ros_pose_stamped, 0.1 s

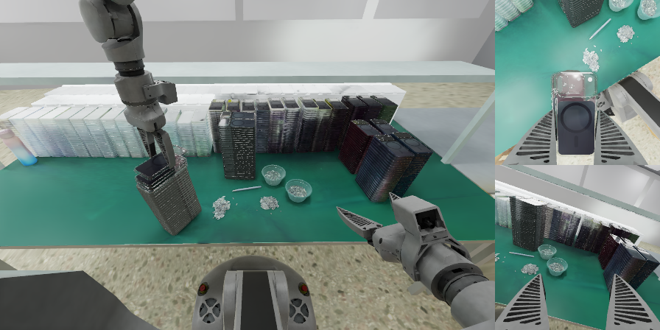R 107 -271 292, 92 -3 -40, 10 -95 30, 119. L 247 282 332, 0 0 -100, -52 -85 -1, 73. Base. Camera -225 26 688, 78 0 -63, 0 -100 0
right_pose: {position: {x: 0.1067, y: -0.2708, z: 0.2919}, orientation: {x: 0.827, y: 0.124, z: 0.539, w: 0.098}}
right_gripper: {position: 0.1191}
left_pose: {position: {x: 0.2475, y: 0.2820, z: 0.3316}, orientation: {x: -0.962, y: 0.273, z: -0.001, w: 0.002}}
left_gripper: {position: 0.0731}
base: {forward: 0.0000, left: 0.0000, turn_left: 0.000}

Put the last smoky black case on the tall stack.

right_pose: {position: {x: 0.1068, y: -0.2709, z: 0.2919}, orientation: {x: 0.827, y: 0.124, z: 0.539, w: 0.098}}
left_pose: {position: {x: 0.2470, y: 0.2887, z: 0.3279}, orientation: {x: -0.963, y: 0.269, z: 0.003, w: 0.001}}
left_gripper: {position: 0.0682}
base: {forward: 0.0000, left: 0.0001, turn_left: 0.000}
